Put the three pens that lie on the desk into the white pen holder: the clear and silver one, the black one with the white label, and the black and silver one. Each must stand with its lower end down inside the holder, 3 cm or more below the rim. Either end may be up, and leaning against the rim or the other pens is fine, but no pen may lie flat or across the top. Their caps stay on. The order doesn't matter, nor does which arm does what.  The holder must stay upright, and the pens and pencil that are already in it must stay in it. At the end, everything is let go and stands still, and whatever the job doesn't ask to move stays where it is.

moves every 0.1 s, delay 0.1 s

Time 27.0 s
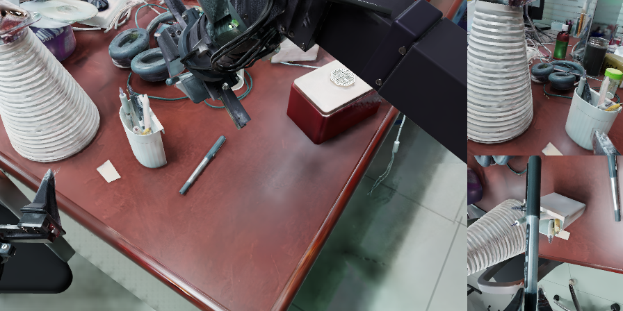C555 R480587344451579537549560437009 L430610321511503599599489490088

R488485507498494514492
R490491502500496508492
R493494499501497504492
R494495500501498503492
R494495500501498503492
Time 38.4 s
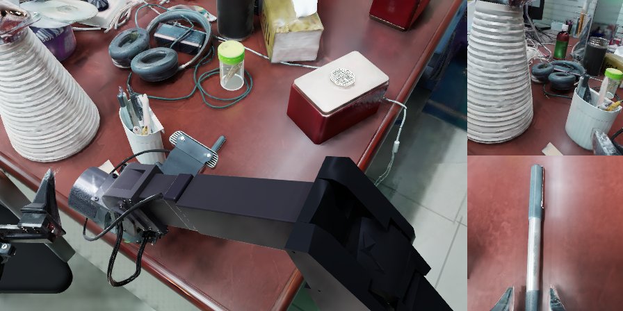C555 R479647340524568569583523449011 L430610321511503599599489490088

R500502501500500501489
R500502501500500501492
R500502501499500501492
R499502500498500501492
R499498499
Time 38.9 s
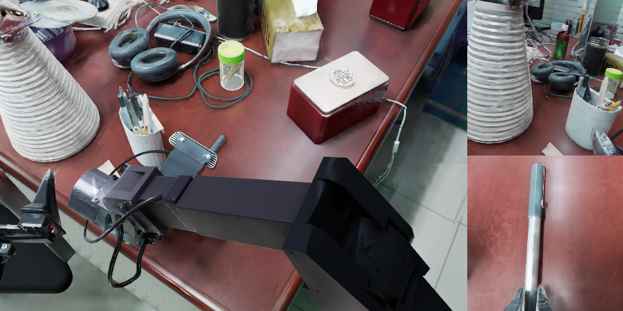C555 R479647340524567570583523449009 L430610321511503599599489490088

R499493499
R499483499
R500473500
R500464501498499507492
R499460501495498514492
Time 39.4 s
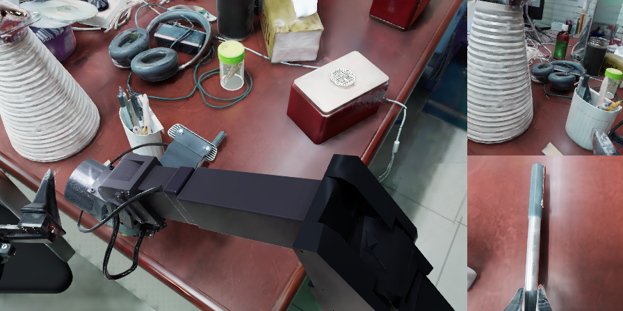C555 R479640340522570568583523449009 L430610321511503599599489490088

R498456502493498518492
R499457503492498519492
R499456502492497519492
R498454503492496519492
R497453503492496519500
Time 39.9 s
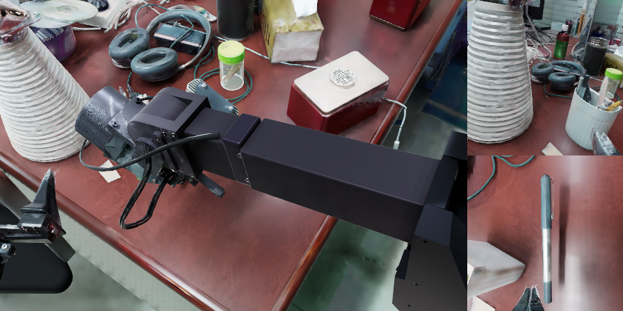C555 R479620341498581559575540447000 L430610321511503599599489490088

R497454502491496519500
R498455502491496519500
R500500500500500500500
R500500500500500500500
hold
